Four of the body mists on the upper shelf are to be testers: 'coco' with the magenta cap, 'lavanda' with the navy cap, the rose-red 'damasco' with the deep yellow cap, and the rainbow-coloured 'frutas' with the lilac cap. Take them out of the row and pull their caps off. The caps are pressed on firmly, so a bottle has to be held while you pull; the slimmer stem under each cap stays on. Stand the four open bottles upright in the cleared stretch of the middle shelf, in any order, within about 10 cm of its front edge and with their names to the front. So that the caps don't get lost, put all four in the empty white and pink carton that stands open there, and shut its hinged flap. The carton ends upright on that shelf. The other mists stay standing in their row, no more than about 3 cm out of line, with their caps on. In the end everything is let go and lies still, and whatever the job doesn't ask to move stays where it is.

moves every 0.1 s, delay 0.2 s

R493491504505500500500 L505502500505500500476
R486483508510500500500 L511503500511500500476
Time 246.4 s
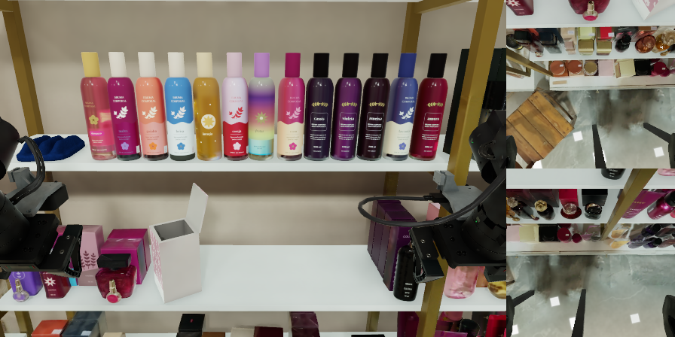C518 R574578353500589546600500500099 L428579354502588548600498500098

R479472513515500500500 L517504499517500500487
R475463515520500500500 L520498501523500499500
R480463513519502501500 L515494505523499499500
R481460514521503501500 L514493509523498499500
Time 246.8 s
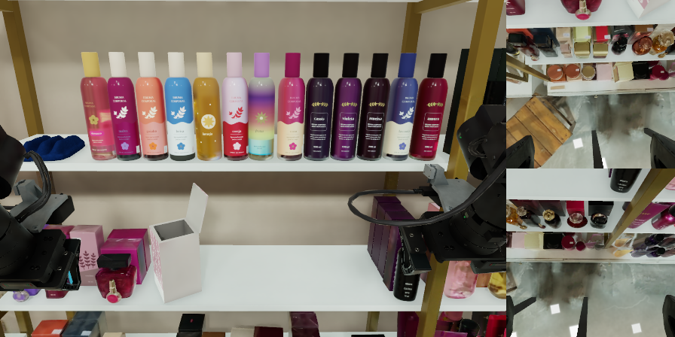C518 R569576356498585552600500503099 L432583352502584554600498498075

R480457516522503501500 L515494512524498499500
R482460515521503501500 L514495511522498499500
R482457516522504501460 L514493509524497499500
R482454517524504501460 L514490510526496498500
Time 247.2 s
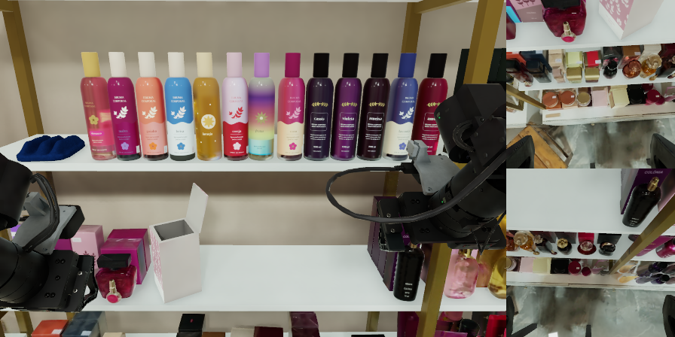C518 R561567360496576565600500505099 L439585351504573569600498495075

R483456515522504501460 L513491509523496498500
R483453515524504502479 L512489509524496498500
R483451516525505502488 L512487510526495498500
R484453514523504502500 L511490509523496498500
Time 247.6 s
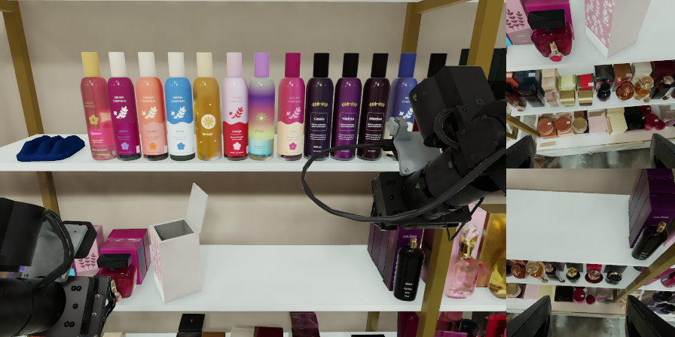C518 R554559365495564577600500506045 L445587351506558581600499494075

R484452515524504502500 L511490508524495497500
R484450516524504503500 L511486508527495496500
R485454514523504503500 L510486506525495496500
R483453516523504503500 L509484505524495496500
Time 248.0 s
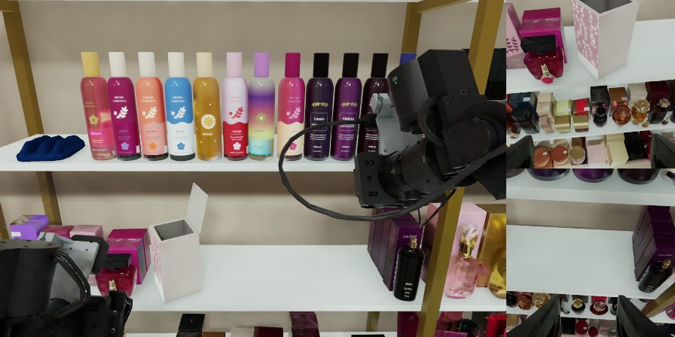C518 R546549369495549587600499507038 L451589351507542591600501492075

R482453518524504503500 L508481505525495495500
R483459517521504503500 L507483503522495495500
R482458517522504502500 L504483503519495496500
R481457517523503502500 L502481503518495496500
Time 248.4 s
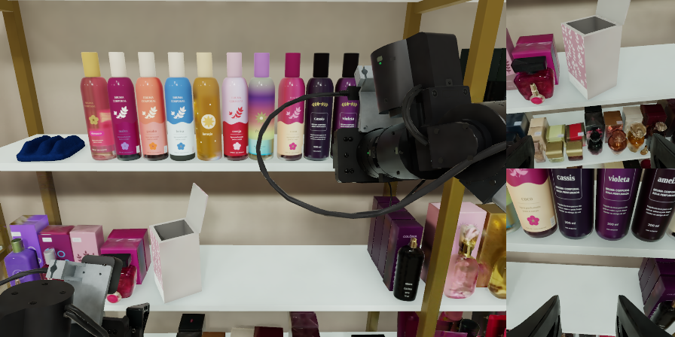C518 R539538373494531595600500507038 L456591352507524597600501492075

R482461515521503501500 L501482502516496497500
R482459517521503501500 L499486501511497498500
R481456517521503501500 L498485500508498498500
R481456517521502501500 L497487500506498498500
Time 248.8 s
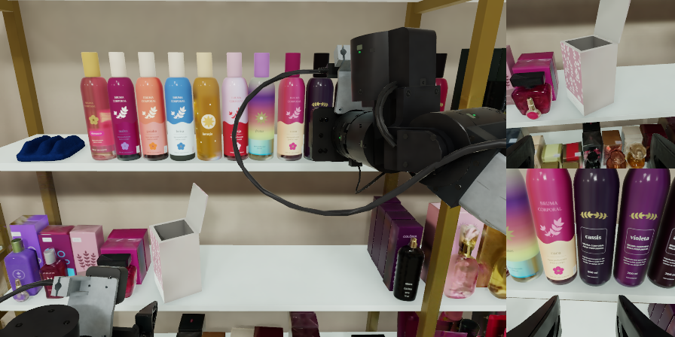C518 R532529378493513599600500507038 L458590352506512599600501494075

R484455516519502502500 L498491500505499499500
R490454512518502503500 L499493499504499499500
R494456509516502503500 L499494499503499499500
R495462506513501503500 L499496499
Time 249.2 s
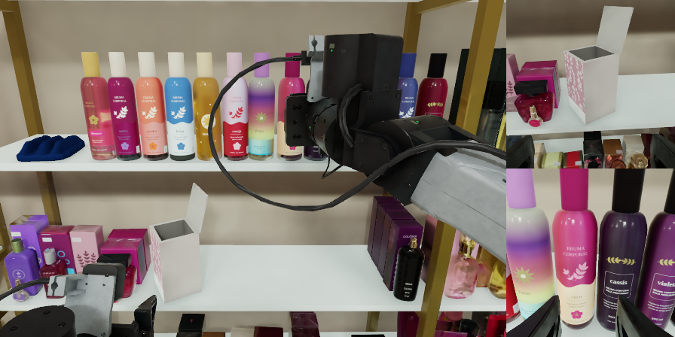C518 R525522385494499600600498506038 L458588353505508600600500496075

R496470504510501502500 L499498500
R497476504508501501500
R498481504506500501500
R499483504505500501500
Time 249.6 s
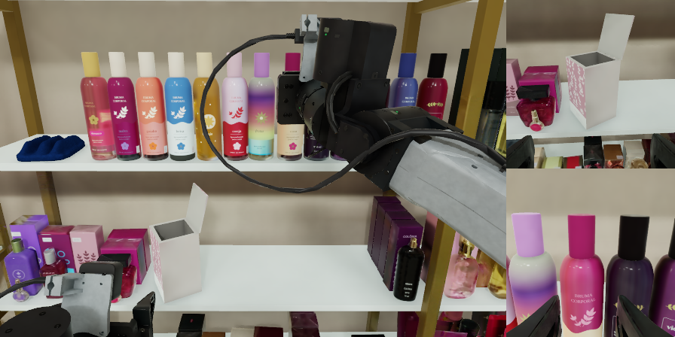C518 R523514388494489599600499505038 L458586352504505600600499496075

R499483504504500501500
R499484504504500501500
R499485505504500501500
R500489504
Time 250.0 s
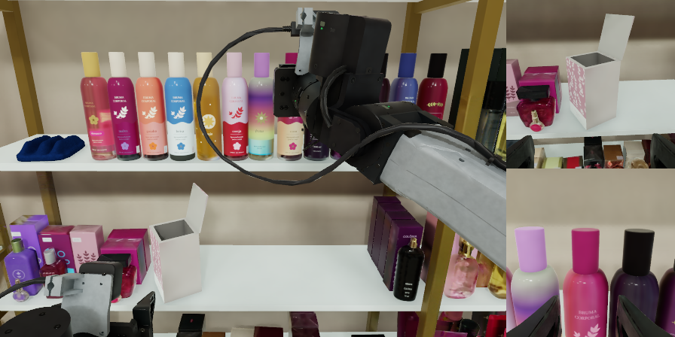C518 R522511390495486599600499505038 L458586352504505600600499496075

R500491502
R500492500
R501492499
R501492499
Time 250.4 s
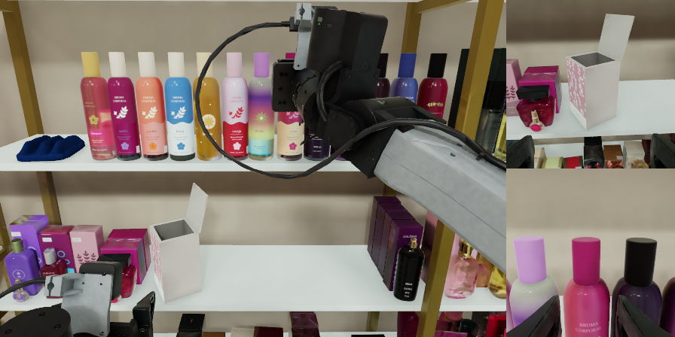C518 R522510391495485599600500505038 L458586352504505600600499496075

R501492499
R500493499
R500496499
R499498500
hold
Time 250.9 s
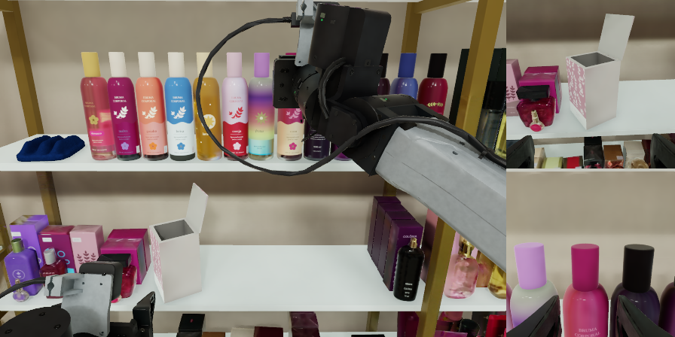C518 R522508391495483598600500505038 L458586352504505600600499496075

hold
hold
hold
hold
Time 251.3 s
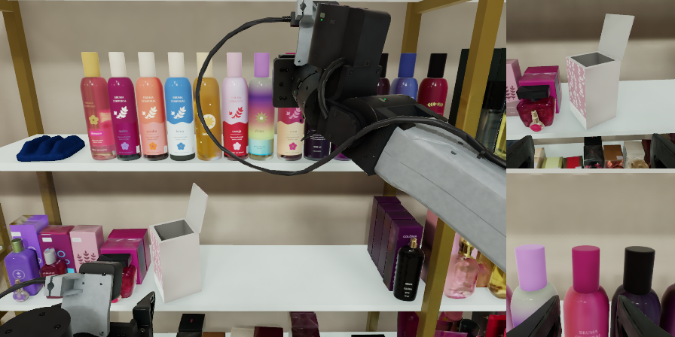C518 R522508391495483598600500505038 L458586352504505600600499496075

R499495510502499500500 L503500499499505500500
R498490520503498500500 L506500499499510499500
R498489530504497500500 L510500498499517498500
R496493535503497499500 L514500497498522497500
R495500532502497499500 L520501496498527497500
R494503527 L526502495497531497500
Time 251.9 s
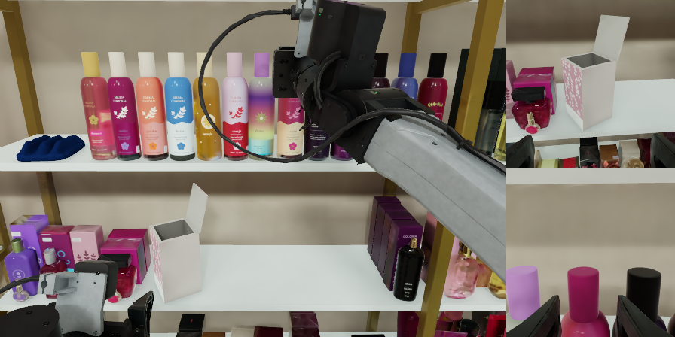C518 R522504398494479598600500506038 L457586353510505599600498490075

R495505519 L529501493497533496500
R497502514 L531499491498535496500
R499501508 L531498491498535496500
R500501504 L531494490499535495500
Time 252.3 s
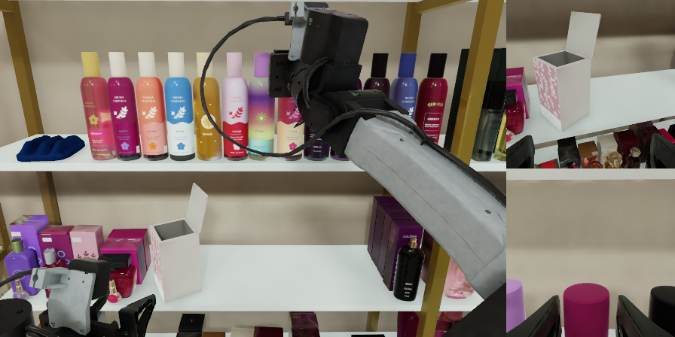C518 R521505407492478597600499508038 L459587353531507595595495469075

R500502502499499500462 L530489489501535494500
R500503502498499500462 L529483488503535494500
R500503502498500500475 L526479488504534494500
R501503502498500500475 L525476487505533494500
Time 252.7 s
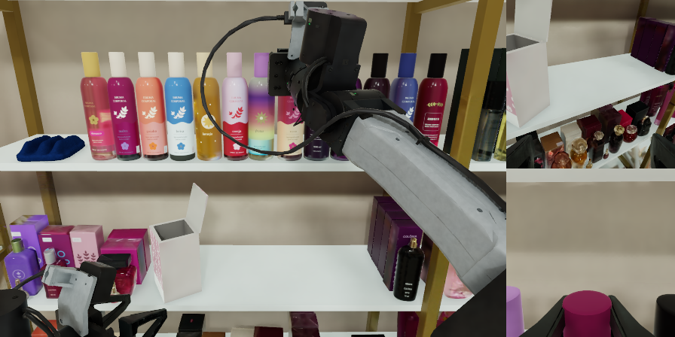C518 R520505408492477597600499508026 L465592353556512582583488445075

R501498500499500500475 L523474487506533494500
R501493499 L522475487507532494500
R501488495 L519477488506529495500
R502483489 L516478488506527495500
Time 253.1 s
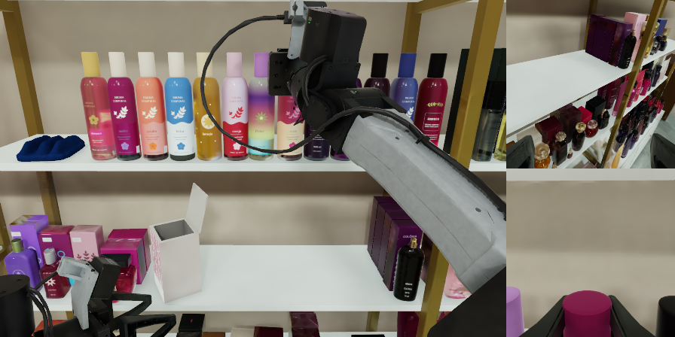C518 R520505408491478597600499509026 L471591352578510562563481425075

R503483473 L512479489506522496500
R503483458503501502490 L509479491507518497500
R504483457504501503490 L506482493506513498500
R503484449503501502490 L503484495505509499500
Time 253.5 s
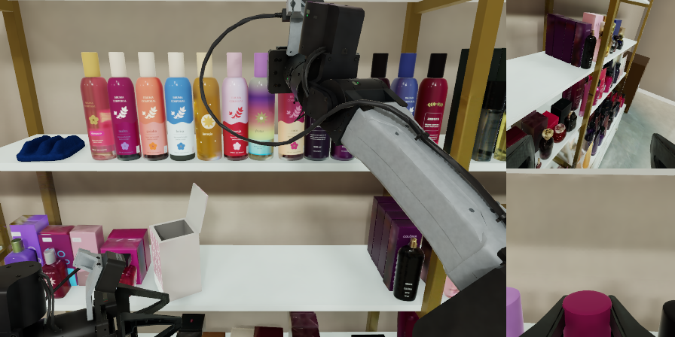C518 R520505408491481598600497509026 L475590350590506543543478412075

R504486448504502502490 L501485497504505499500
R506487451504503502490 L500487498504503499500
R500497455503504502490 L500488500503502500500
R496505461503506503490 L499489500503502500500
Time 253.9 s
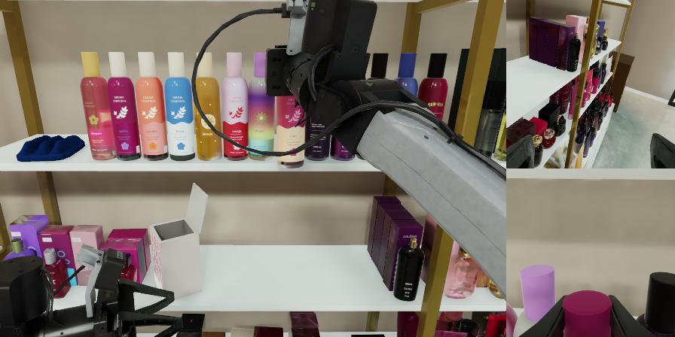C518 R518505396489483598599497510026 L477589349593504536536480409075

R493510464504508503490 L499491501
R494507465506509504490 L499497500
R498502465508510506490
R501498464509511508490
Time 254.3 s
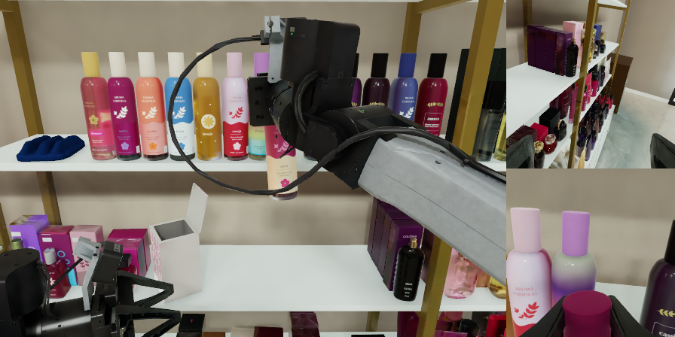C518 R511517387490490599599492509026 L476586349594502534534483408075

R510484470510510509490
R509485471509510510490
R508490471508510510490
R501502468506510509490
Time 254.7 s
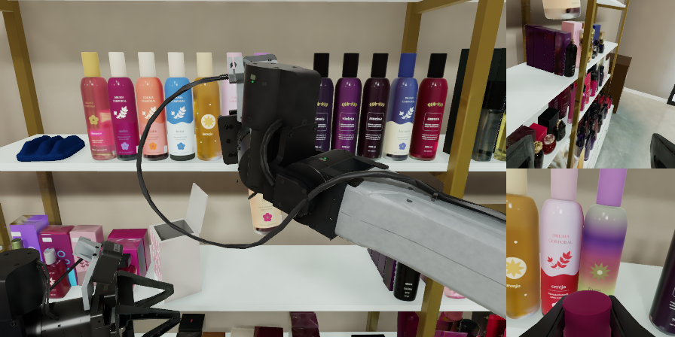C518 R504527382496492600599489503026 L476586349594502534534483408075

R503497474506507508490
R504499476505508508490
R504501476505509508490
R498511474504510508490
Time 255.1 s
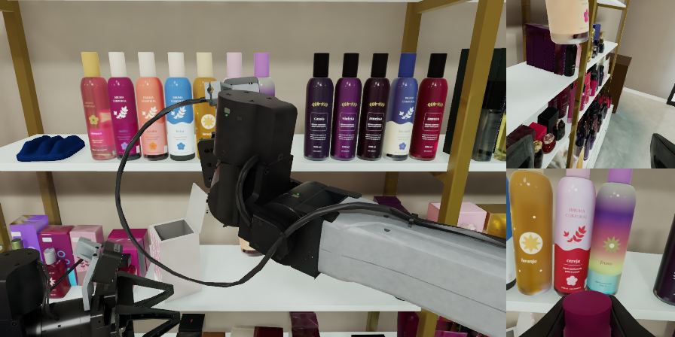C518 R500533376501491600599489498026 L476586349594503534534482408075

R498506478503507507490
R497508481503507507490
R496514483502508506490
R490522480501508505490
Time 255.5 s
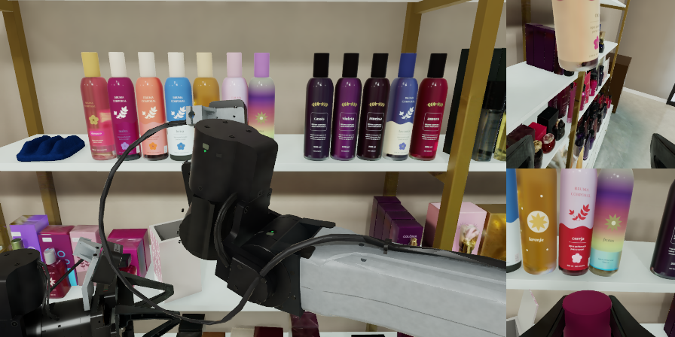C518 R497539371508491599599491491026 L476586349594503534534482408075

R491517484500506504490
R493515485500506504490
R498510486501506505490
R497510485501505505490
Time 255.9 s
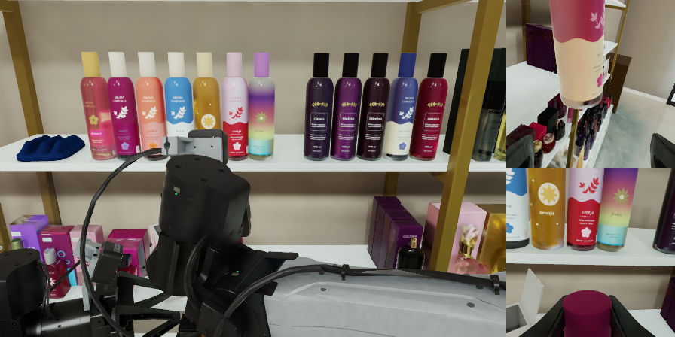C518 R492547367514492599598491485026 L476586349594503534534482408075

R495511486500504504490
R497508488500503503490
R499505490500503503490
R500504491501502503490
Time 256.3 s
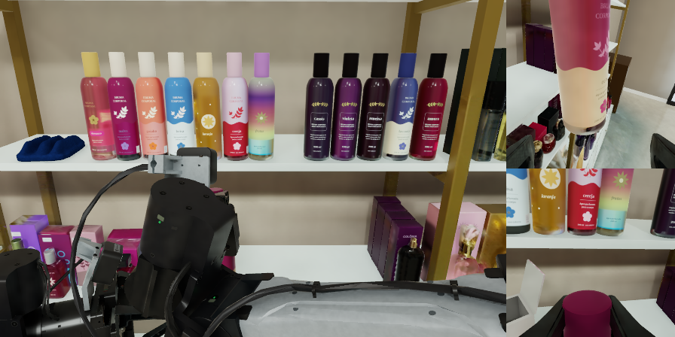C518 R490552364519493598598492481026 L476586349594503534534482408075

R498505491
R497506491500501502490
R496505491
R496504491
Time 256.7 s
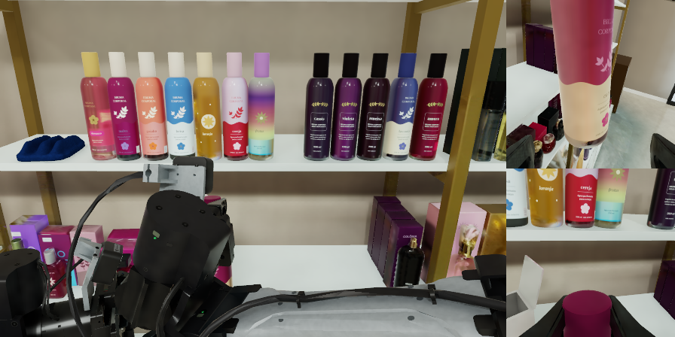C518 R490554363522493597597493478026 L476586349594503534534482408075

R498502492
R499501493
R500500495
R499499495
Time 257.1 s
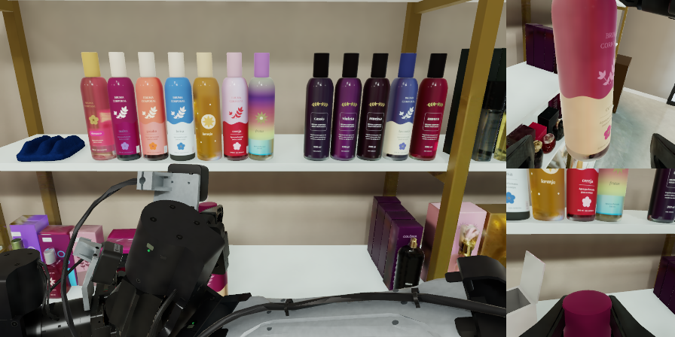C518 R489556362523494597597494477026 L476586349594503534534482408075

R499499495
R499499495
R499499496
R500498497
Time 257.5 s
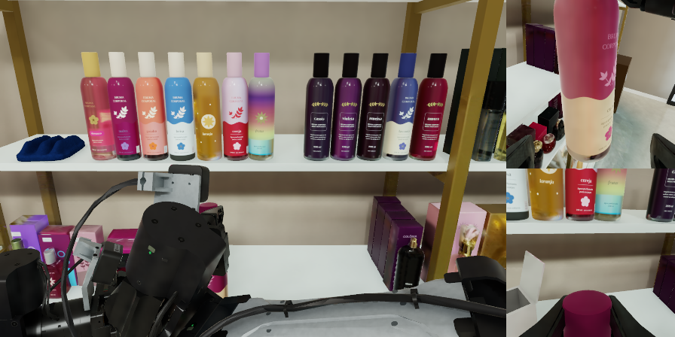C518 R489556361523494597597495477026 L476586349594503534534482408075

R501497499
R501497499
R501498499
R501498499
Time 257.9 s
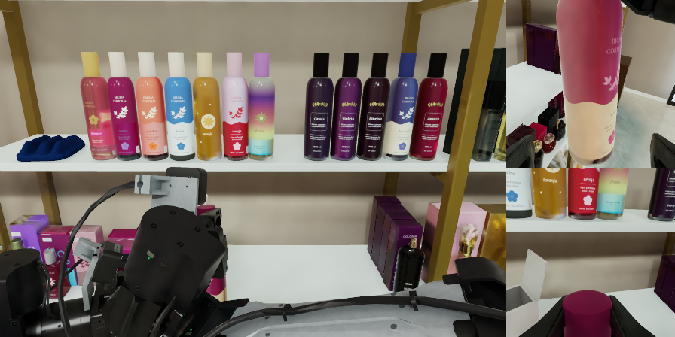C518 R488556361522493597597494477026 L476586349594503534534482408075

R501498499
R501498500
R501498500
R501498500
R501498500
R501498500 L513500504500504498500
R501498500 L526500508500509497500
R501498500 L537499510501512495500
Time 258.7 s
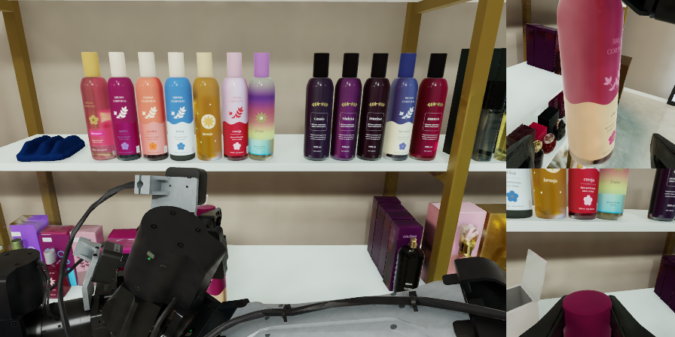C518 R488556360522493597597494477026 L476586349594503534534482408075

R501498500 L540496511502513494500
R501498500 L531490508505510495500
R501498500 L523487506506507495500
L513487501506504496500
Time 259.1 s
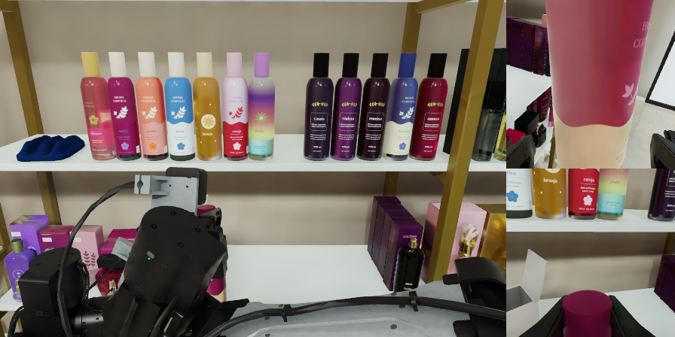C518 R488556360522493597597494477026 L487590352598500521521477405075

L507490499504502497500
L504494498502501498460
L502495498501500499460
L502497499500500499460
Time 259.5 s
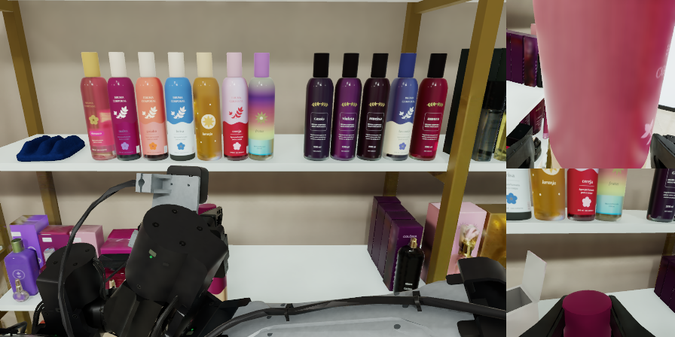C518 R488556360522493597597495477026 L491587354599497517516481403066

L502498500500500499460
L502498500500500499460
L501498500500499500460
hold
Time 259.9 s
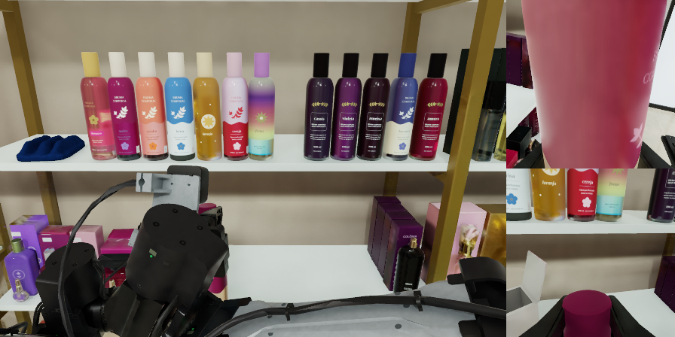C518 R488556360522493597597495478026 L492587353599496516515481403046

hold
R501487499503498505490 L501512497493501501490
R503472498507496510490 L502525493486504502490
R506457497511494515490 L502536489479506503490
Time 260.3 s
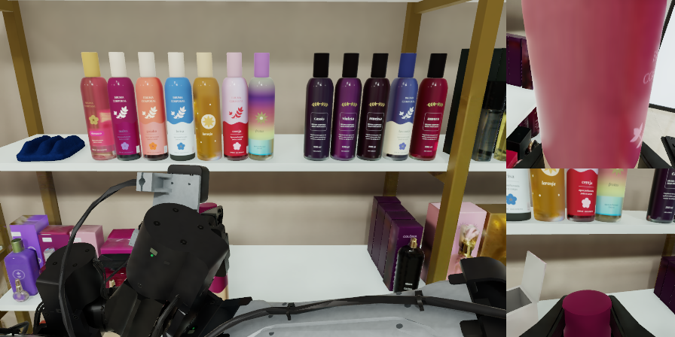C518 R489556360522493597597494478026 L492587354599496516515481403046

R509445495514492519490 L503546485474508504490
R509442495515492520490 L503548484472508504490
R512434494517491523490 L502554482469508505490
R513426493519490525490 L502559480466509505490
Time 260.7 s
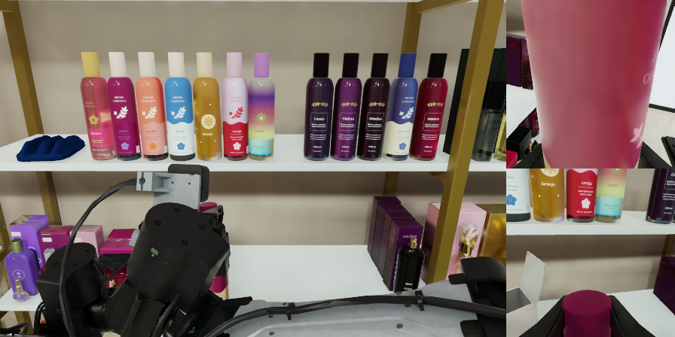C518 R489555360522493597597494477026 L492587353599496516515481403046

R513427492519489525490 L502559480466509505490
R512428492519489525490 L502559480466509505490
R512428492519489525490 L502559480466509505490
R512428492519489524490 L502559480466509505490
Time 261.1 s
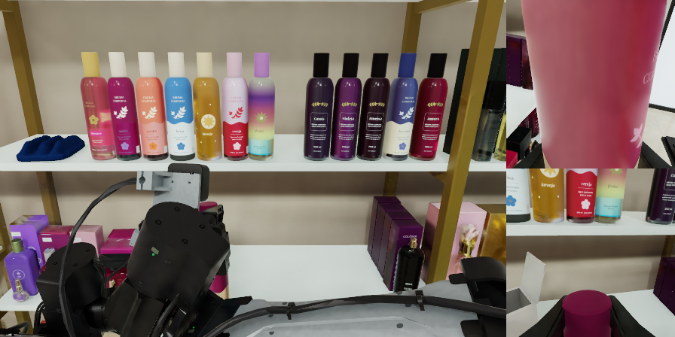C518 R489555360522493597597494477026 L492587353599496516515481403046

R512428492519489524490 L502559480466509505490
R512428492519489524490 L502559480466509505490
R513429491519489525490 L502560479464510505490
R506465492511494514490 L500543485472506503490
R483519505499499496490 L499514489490505500490
R464547515491501483490 L499500490500505499490
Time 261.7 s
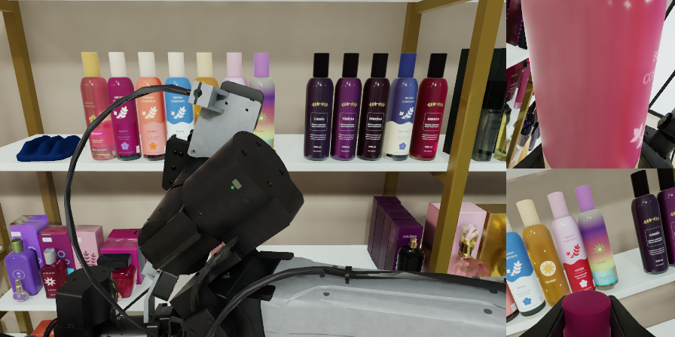C518 R500525356518476596594532490026 L493603350599504511512453413046

R459556518488502479490 L500495491504505498490
R462553517488502480490 L500497490504506499490
R463550517488503480490 L500498490504506499490
R464548517488503481490 L500498490504506498490
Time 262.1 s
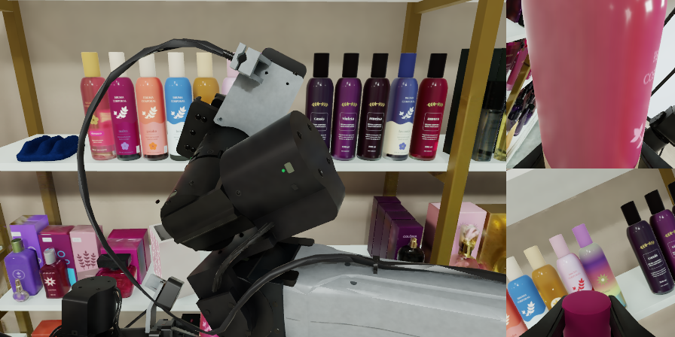C518 R503518354518471594591542496026 L493607349599506511512444418046

R466546517488503481490 L500499489505506498490
R466544517489503482490 L500500489505506498490
R465547517488503481490 L500496490506506498490
R465549518488503481490 L500492491508506498490
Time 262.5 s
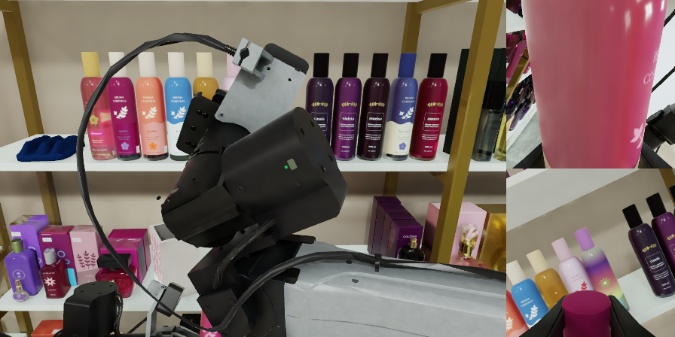C518 R503517353517470594590543497026 L493609348599507510512441420046

R465551518487503480490 L500490491508506498490
R465551518487503480490 L500491492508506498490
R465551518487504480490 L500490492508506498490
R466552518487504480490 L500490492509506497490
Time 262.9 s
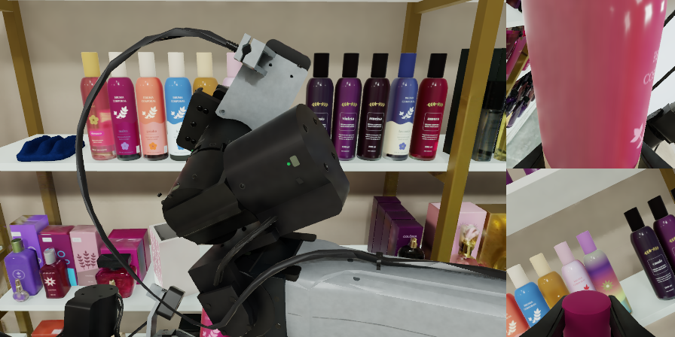C518 R503516353517469593590544498026 L493610348599508510512440421046

R467550518487504481490 L500490493508505498490
R472544515488504483490 L500491495507503498490
R483530510491503488490 L500494497505501499490
R494514504495502494490 L500495499504500499490
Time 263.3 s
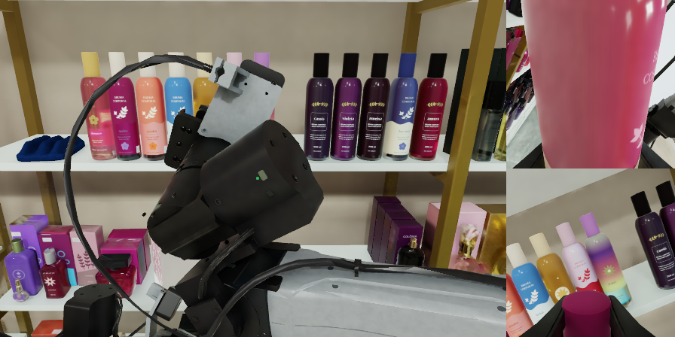C518 R497523356515472595594535495026 L493609346600506506508442419046

R501503501 L500497500
R502498499
R502497499
R502496499
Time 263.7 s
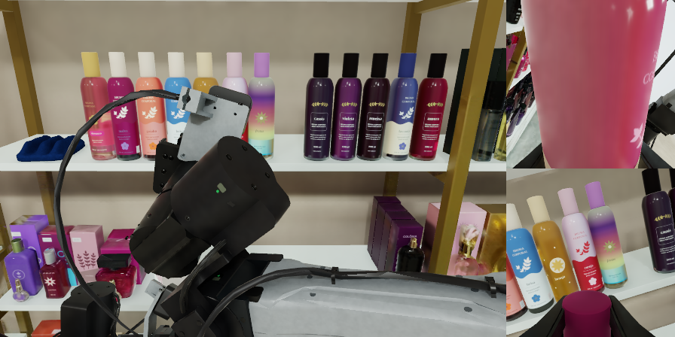C518 R494530358515478596596525491026 L493607345600504504506447415046

R502496499
R502496499
R502496499
R502497499
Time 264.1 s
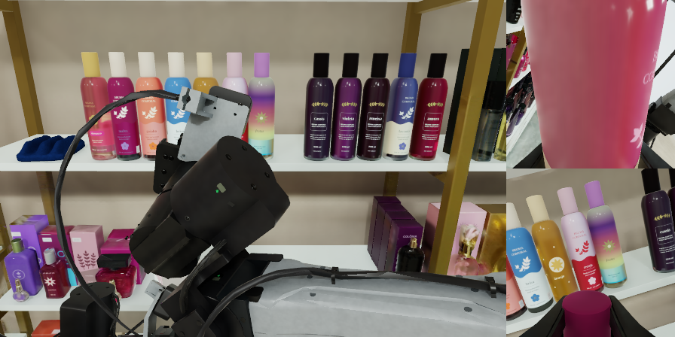C518 R494530358515478596596525491026 L493607345600504504506446416046

R501497499
R502497499
R501497499
R507501498499496499490 L511500510502498500490
R512506496497493497490 L522500518505497500490
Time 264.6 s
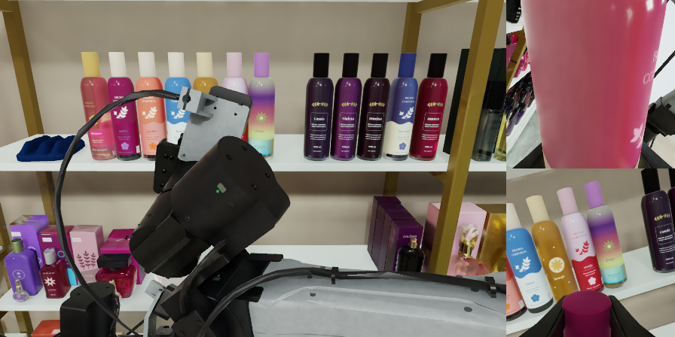C518 R494530358515478596596526491026 L493607345600504505506446416046

R517511494494489495490 L532499526508496500490
R516513495493487494490 L536496534510494500490
R511519497492486492490 L535491539512492500490
R506527499491486490490 L535491540513492499490
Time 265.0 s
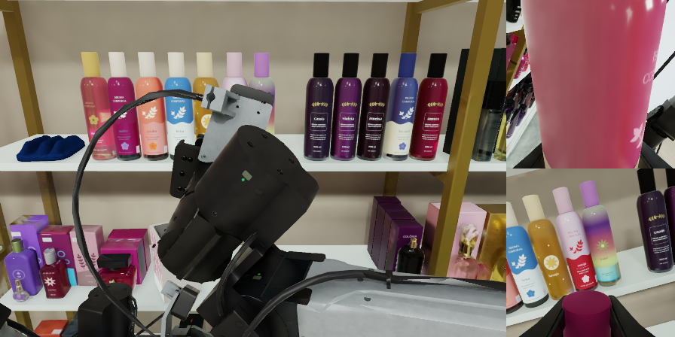C518 R500529356509480597597524496026 L500609348600505505507448415046

R502533500490485489490 L536493540513492499490
R503534500489485489490 L537495539513492499490
R500527500491489492490 L525495529511493499490
R502526498491489492490 L525493530512493499490
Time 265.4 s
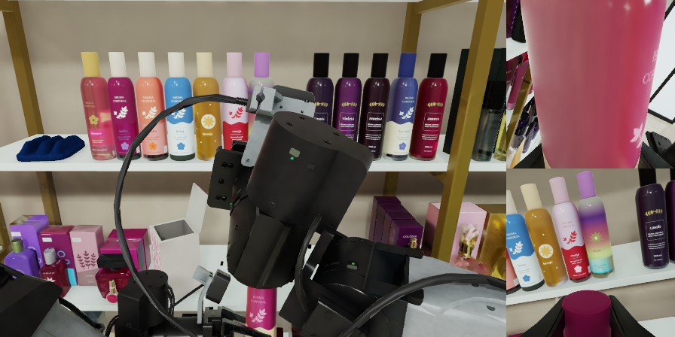C518 R506532354497486599598519506026 L511608357599505510511455412046

R504527498491488492490 L528493532513493499490
R509529497490487491490 L535492537515493499490
R507522497492490494490 L527494528512494499490
R506522496492489494490 L526495527512494499490
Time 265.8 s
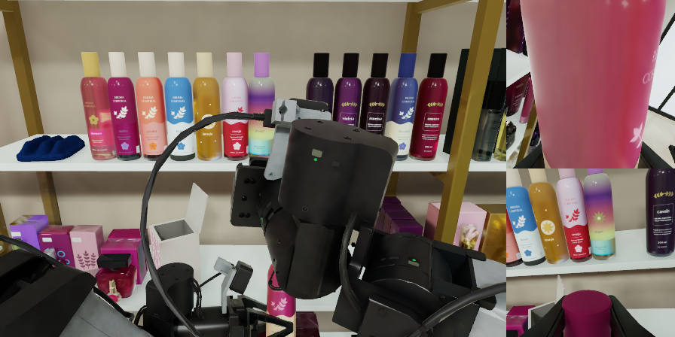C518 R509537353485493599598512515026 L520608365599504514515461409046

R505525497491488493490 L528495530512493499490
R509529497490487492490 L536494536514493499490
R505522496492490494490 L527494528511494499490
R505522495491489494490 L527496527511494500490
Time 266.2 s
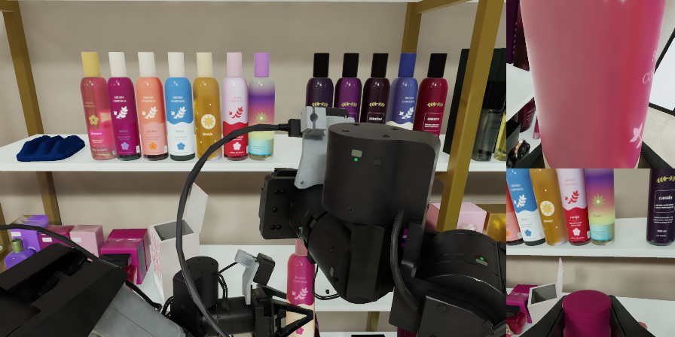C518 R514541352476500597597508524026 L529607371598503518518469407046

R505524496491488494490 L528497529511493500490
R510526496490487493490 L535498535512493500490
R506519495492490496490 L526500527509494501490
R504520493492488495490 L527501526508494501490
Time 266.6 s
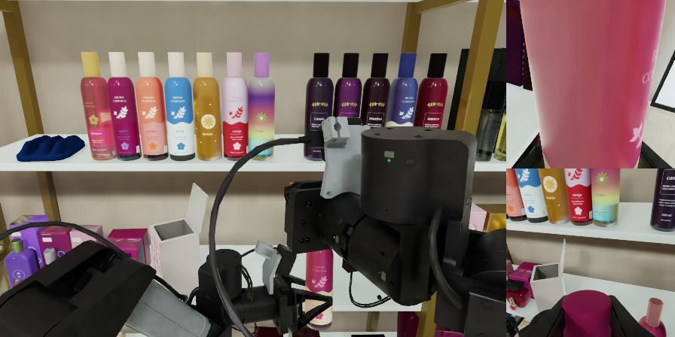C518 R519545351467508594594504533025 L537606379597500522522478405046

R504522494491487494490 L528500529509494501490
R510523494490487493490 L536498536511493500490
R505517493493489494490 L527500526509494500490
R502516491493486494490 L525504526508495501490
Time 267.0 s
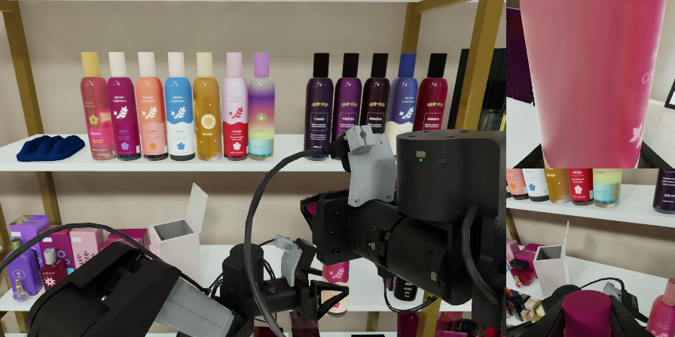C518 R524549350460517590591504540025 L546605386597499526525485404046

R504515491493485494490 L526505530507495501490
R511515492493486494490 L531504538508495500490
R504508491495487496490 L523504529506495500490
R499505488496486496490 L519507524505496501490
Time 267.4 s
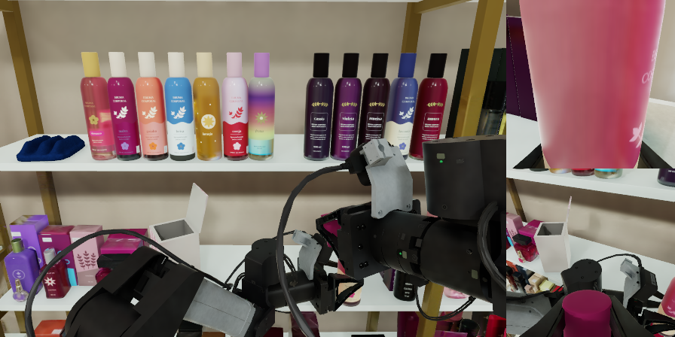C518 R529555349454527584588502547025 L555606393596497529528492404046

R498505490497486497490 L516508522504497501490
R502505492497489497490 L517505524505497500490
R502505494497490497490 L515505522504497500490
R499502493498491497490 L512506517503498500490
